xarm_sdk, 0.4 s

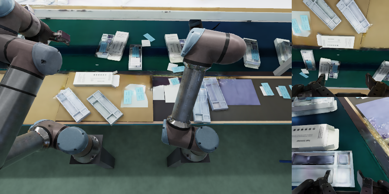R 681 -492 54, -8 -50 -86, -94 32 -9, 63. L 375 367 436, 50 0 -86, -2 100 -1, 88. Camera -175 -5 930, 49 -3 -87, -1 -100 2
right.set_servo_cartesian([680.7, -491.6, 53.8, -174.0, -29.8, -111.6])
right.set_gripper_position(607)
left.set_servo_cartesian([375.2, 367.0, 436.2, -179.2, 30.3, -178.3])
left.set_gripper_position(850)

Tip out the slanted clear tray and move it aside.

right.set_servo_cartesian([676.9, -506.8, 29.6, -174.1, -29.7, -111.6])
